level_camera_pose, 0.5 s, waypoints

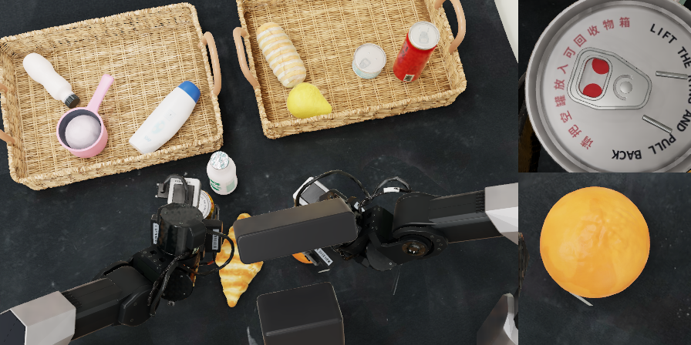R 99 1028 214, -36 87 35, 68 -1 73, 93. L -104 1020 238, 7 71 70, 100 0 -9, 64. Camera 1142, 0 96 28, 100 0 0
R525757304464587535568499573093 L474755309507571570600500491064

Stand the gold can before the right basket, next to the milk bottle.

R532743319464584541575499566094 L488756309507571570600500490023
